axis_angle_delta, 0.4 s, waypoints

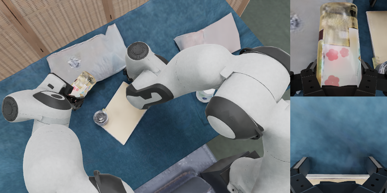R 544 -101 11, 1 0 -100, -92 -38 -1, 85. L 609 147 123, 18 -46 -87, -93 -36 0, 54. Camera 193 91 1124, 25 -16 -95, -54 -84 0

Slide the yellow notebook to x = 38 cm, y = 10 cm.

right position: -1.1 3.7 -0.1; rotation: -0.29 0.96 -0.03 1.3
left position: 0.0 0.0 0.0; rotation: -0.33 -0.58 0.74 0.1; gripper: 3.0
